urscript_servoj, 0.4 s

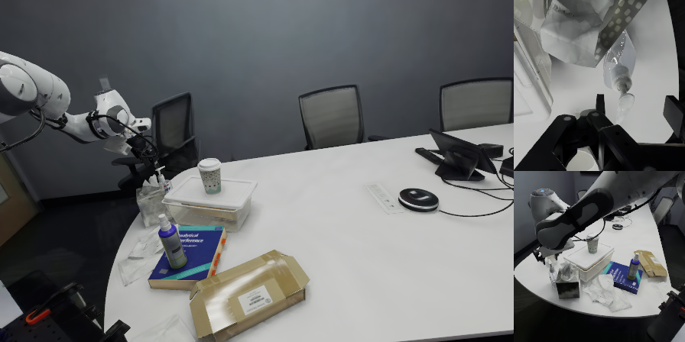R joints 41 62 -13 -65 3 139 33, 702 427 203, 26 0 -97, 0 100 0, 59. Camera 123 -544 644, 72 52 -46, 54 -84 -11
servoj([0.7180, 1.0849, -0.2259, -1.1363, 0.0469, 2.4316, 0.5720])
rq_move(83)

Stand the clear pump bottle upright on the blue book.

servoj([0.7092, 1.1348, -0.2262, -1.0885, 0.0518, 2.4335, 0.5699])
